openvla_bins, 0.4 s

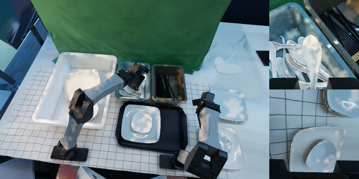R 407 224 846, 47 47 75, 88 -24 -41, 28. L 10 -11 1000, 32 3 95, 80 53 -29, 11. Camera 966, 3 -51 -86

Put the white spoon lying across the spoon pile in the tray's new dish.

128 128 128 128 128 128 95 128 129 129 127 126 128 24
